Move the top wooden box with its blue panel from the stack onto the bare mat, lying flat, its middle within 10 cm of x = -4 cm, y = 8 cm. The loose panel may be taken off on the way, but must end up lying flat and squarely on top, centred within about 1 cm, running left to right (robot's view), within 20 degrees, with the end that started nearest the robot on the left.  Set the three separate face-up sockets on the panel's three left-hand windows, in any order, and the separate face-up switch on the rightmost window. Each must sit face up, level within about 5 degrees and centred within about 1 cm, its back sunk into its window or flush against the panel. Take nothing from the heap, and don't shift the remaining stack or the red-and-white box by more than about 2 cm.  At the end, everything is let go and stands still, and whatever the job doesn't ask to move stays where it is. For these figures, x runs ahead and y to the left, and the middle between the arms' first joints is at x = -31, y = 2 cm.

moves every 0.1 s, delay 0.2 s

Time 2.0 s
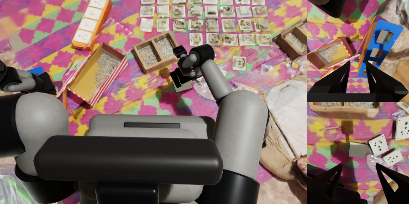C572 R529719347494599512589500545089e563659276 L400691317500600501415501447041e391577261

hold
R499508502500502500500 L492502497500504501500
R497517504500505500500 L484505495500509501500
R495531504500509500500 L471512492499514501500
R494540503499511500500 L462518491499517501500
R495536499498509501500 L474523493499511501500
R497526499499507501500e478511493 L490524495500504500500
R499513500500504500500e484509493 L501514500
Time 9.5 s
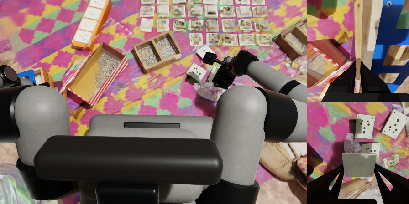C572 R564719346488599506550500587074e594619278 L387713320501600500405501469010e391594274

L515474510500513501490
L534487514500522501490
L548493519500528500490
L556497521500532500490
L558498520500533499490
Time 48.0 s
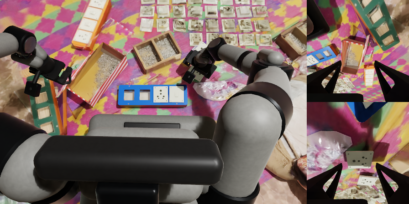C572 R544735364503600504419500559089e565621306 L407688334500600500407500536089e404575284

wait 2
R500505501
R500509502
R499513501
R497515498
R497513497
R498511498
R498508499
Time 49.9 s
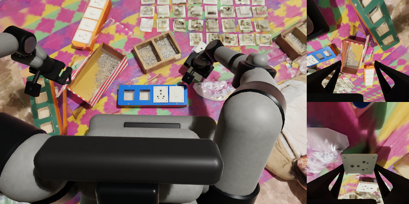C572 R545742366503600504419500559075e560625307 L407688334500600500407500536089e404575284

R499481499
R501462501
R508446506
R498444501501507498490
R486451493501512498490
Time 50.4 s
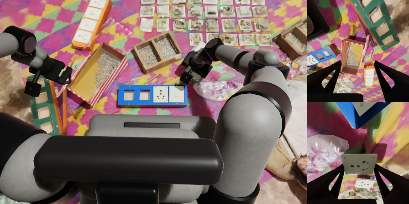C572 R541731364501600503418499558075e565619306 L407688334500600500407500536089e404575284

R463471478500519499490
R447486469499524500490
R439494463498525501490
R437496463499526501490
R436497463499526501490
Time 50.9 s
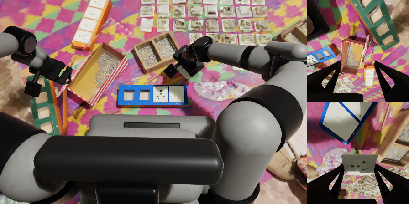C572 R524717355505600504445500583075e570611304 L407688334500600500407500536089e404575284

R433497462498525501490
R433497463498524502490
R432495465500524502490
R446502474500518502490
R460511479499512503490
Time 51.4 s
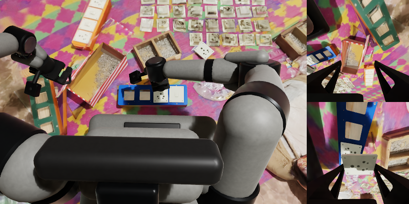C572 R495715339508600502490499599075e558625307 L407688334500600500407500536089e404575284

R483521492499507501490
R499527498499503499490
R500522502
R499515503
R495505503
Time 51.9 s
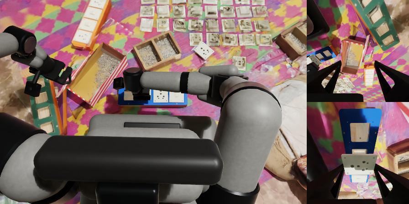C572 R486724333507600499500501600075e547637305 L407688334500600500407500536089e404575284

R498501503
R500499503
R500499504
R500499503
R500500503
R500500503
R500500502
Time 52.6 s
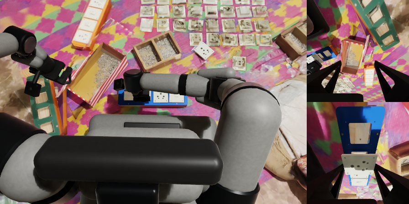C572 R484726333506600499500501600075e546639304 L407688334500600500407500536089e404575284

hold
hold
R501503500
R502506500
R503509499
R503509499
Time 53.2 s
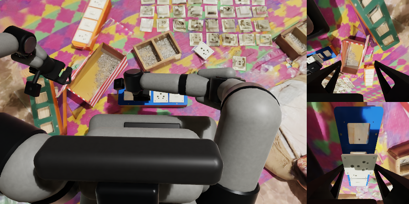C572 R485727334505600500499500600075e546639304 L407688334500600500407500536089e404575284

R502507499
R501504500
R500503499
R500504499
R500505499
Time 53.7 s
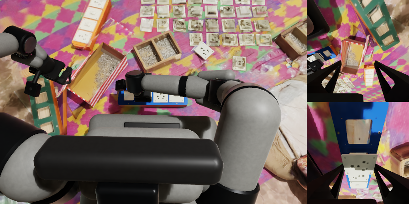C572 R485729334506600500500500600075e545640303 L407688334500600500407500536089e404575284

R500505499
R499504500
R499504500
R500502500
hold
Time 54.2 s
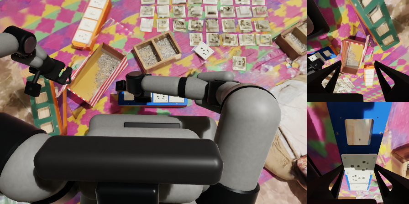C572 R485731334506600500500500600075e545641303 L407688334500600500407500536089e404575284

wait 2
R500503500
R500505500
R500504500500500500516
R500501499500500500516
R499500500500500500513
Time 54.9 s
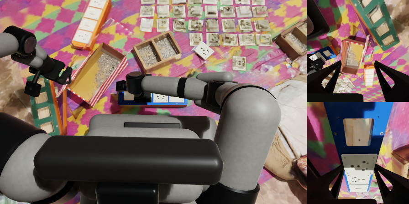C572 R485733334506600500500501600077e545642302 L407688334500600500407500536089e404575284

hold
hold
hold
hold
R501492500
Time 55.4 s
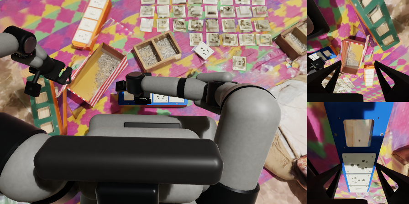C572 R485733334506600500500500600089e545641303 L407688334500600500407500536089e404575284

R501483500
R505469504500501501500
R511462506500503502500
R532476518502508504491
R546491529504513506491
R560505533504515506494
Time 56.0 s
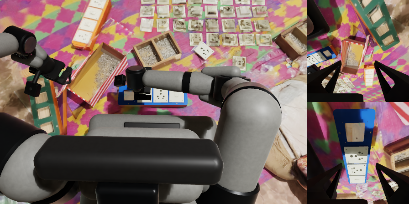C572 R487719339500600502504498600086e552637303 L407688334500600500407500536089e404575284

R560511527503515507500
R555509528503515508500
R553508530504515509500
R553508530504515509500
R552508528504515508500
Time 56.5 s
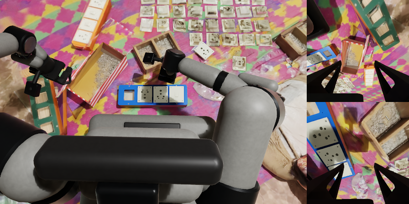C572 R515720358489598514532490594080e569638294 L407688334500600500407500536089e404575284

R552508529504514508500
R553509530504515508500
R555510531504515508500
R551509531504515509500
R545511528503514509500
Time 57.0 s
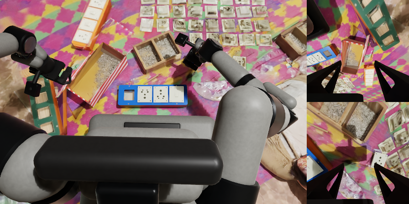C572 R542722376480594528557488581080e575641288 L407688334500600500407500536089e404575284

R538513526503512509500
R517521516502506507500
R505527508501503504500
R494525503
R493519502
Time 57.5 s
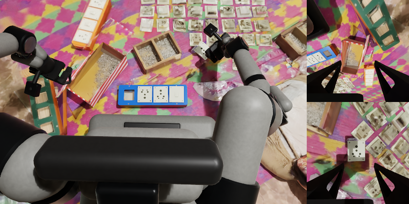C572 R562731387477590537572490569080e571644290 L407688334500600500407500536089e404575284

R495508502
R498500503
R498497504
R498497504
R499498502
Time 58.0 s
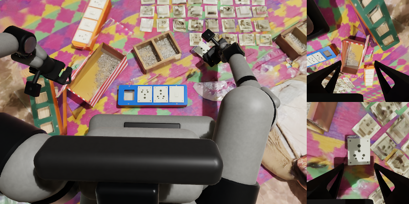C572 R560737387476590537572491569080e566646293 L407688334500600500407500536089e404575284

R499498501
hold
R498502502
R497505503
R496507504
R494508504
R495506504
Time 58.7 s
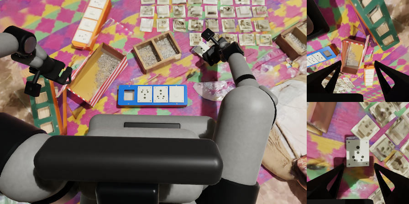C572 R560738388476590537572490569080e564645295 L407688334500600500407500536089e404575284

R495504503
R496503503
R497503502
R497504501
R497503502
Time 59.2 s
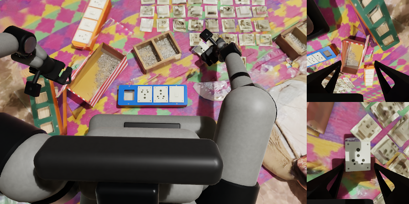C572 R559741389476590537572490569080e560645299 L407688334500600500407500536089e404575284

R497503502
R496502502
R496502501
R497502501
R498502501
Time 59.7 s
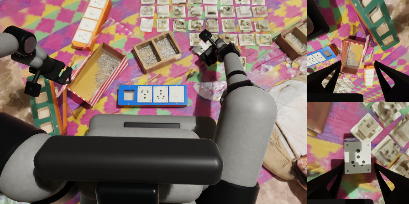C572 R558742390476589538572490569080e557644301 L407688334500600500407500536089e404575284

R498502501
R497501501500500500473
R497501500499500500473
R498500500499500500485
R498500500500500500490
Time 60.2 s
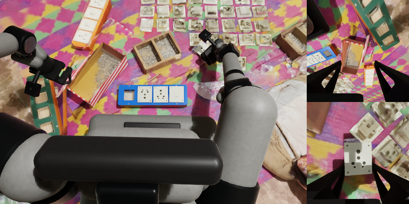C572 R558743390476590537572490569064e555644302 L407688334500600500407500536089e404575284

R499501499500500500490
R500501499500500500490
hold
hold
hold
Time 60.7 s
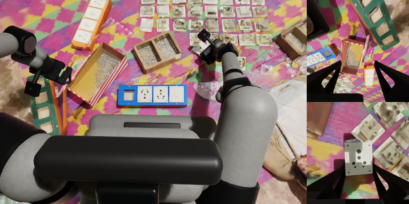C572 R557743390475590537571491569064e555644302 L407688334500600500407500536089e404575284

hold
R502499497
R505498495
R510497491
R515497489500503499490
R508498481500508499490
R501500474500513499490
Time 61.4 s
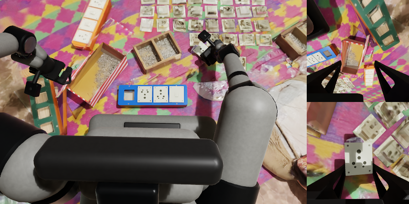C572 R558742388475589538572491569064e561645297 L407688334500600500407500536089e404575284

R493503465499516500490
R493504461498518500490
R491504461499519500490
R491503462499519500490
R493504470499513500490
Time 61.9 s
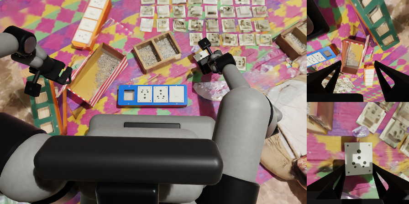C572 R554741373487589543589491545064e570652282 L407688334500600500407500536089e404575284

R495505478499507500490
R500504486500504499490
R501501492
R501501496500500500519
R502500499500500500519
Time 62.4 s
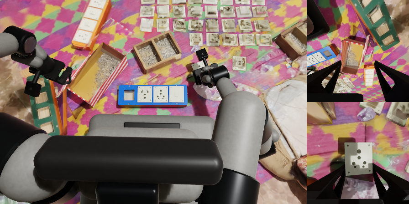C572 R551743363493590544594491533064e569657272 L407688334500600500407500536089e404575284

R502500500500500500514
hold
hold
hold
hold
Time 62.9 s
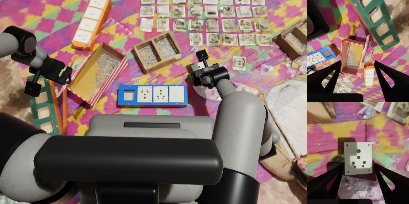C572 R552743362493590544594491533081e571657271 L407688334500600500407500536089e404575284

R500490500
R500481501
R500473502500495498500
R501472502498490496500
R501481503495477492509
R499490506493467490509
R504494508493463487506
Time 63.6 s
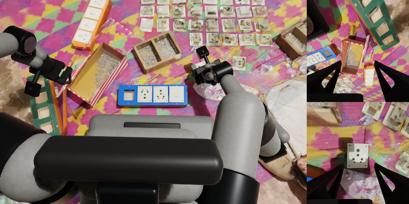C572 R550733362490592538587490548084e576651274 L407688334500600500407500536089e404575284

R509492511494464486500
R505490513494463487500
R502490512494463487500
R502491511494463487500
R497492511493463488500
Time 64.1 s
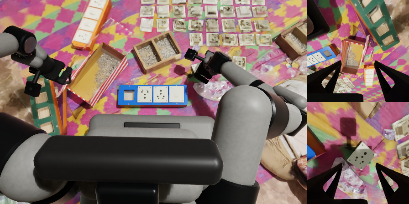C572 R551732363492598517535487593089e579634288 L407688334500600500407500536089e404575284

R496497510493464489500
R497501509494465489500
R497508505495474491500
R497513502496482494500
R496510500498491497500
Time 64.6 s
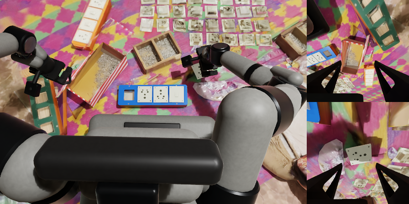C572 R551732367505600504476497597089e575627297 L407688334500600500407500536089e404575284

R497504499499497499500
hold
hold
hold
R499505500500498499500
